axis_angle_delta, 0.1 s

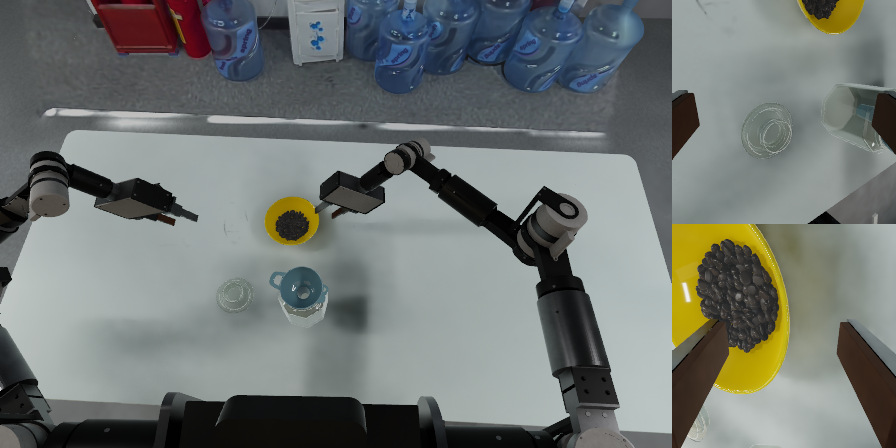R 593 -18 87, 0 54 -84, 0 -84 -54, 47. L 489 314 237, 6 -56 -83, -14 -83 55, 74. Camera 30 -46 1162, 44 0 -90, 2 -100 1

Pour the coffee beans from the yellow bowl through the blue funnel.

right position: -0.9 1.6 -2.5; rotation: 0.00 -0.19 0.98 0.1; gripper: 3.1
left position: 0.0 0.0 0.0; rotation: -0.23 0.52 0.82 0.1; gripper: 7.4
